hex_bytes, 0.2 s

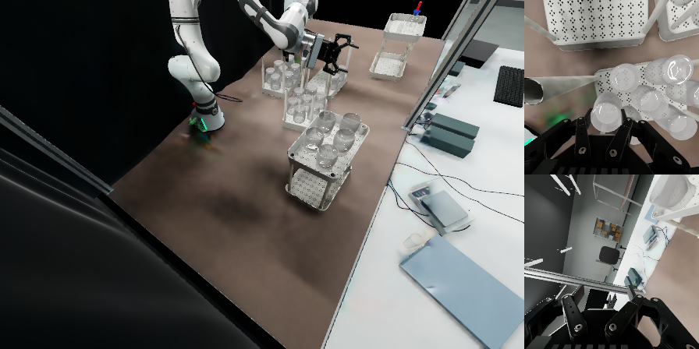R 344 463 882, 89 17 -43, -27 94 -19, 88. L 136 728 1474, 0 100 0, -64 0 -77, 61. Camera 861, -6 82 57, 100 7 0

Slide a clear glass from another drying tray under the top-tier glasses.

59475B7F893C844A1C0148097FC548802802807C2E
